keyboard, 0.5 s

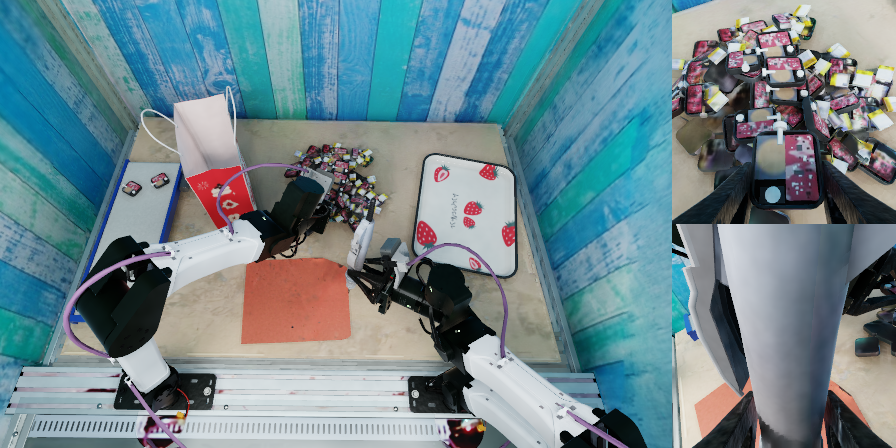R 53 674 262, -85 17 49, 52 29 80, 32. L -27 722 450, 31 61 73, 90 4 -42, 37. Camera 839, 1 88 47, 100 -2 0

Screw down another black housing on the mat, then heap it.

R> d6 r4 s5 x32 L> d17 f13 w42 i3 q3 l2 x2
